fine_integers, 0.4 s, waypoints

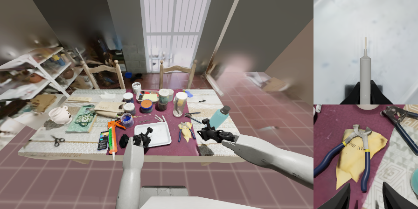R 489 -265 150, 61 26 -75, 40 -92 0, 39. L 478 141 19, 39 -31 -87, -62 -79 0, 12. Base. Camera 159 61 827, 66 1 -75, 0 -100 -1
48878,-26516,15042,-27507,-5746,-10440,3941,47776,14075,1882,27247,-9463,7263,1184,0,0,0

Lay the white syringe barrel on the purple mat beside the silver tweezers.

48875,-26539,15039,-27526,-5739,-10427,4034,48001,13949,5447,27150,-9384,7142,0,-27,-19,5
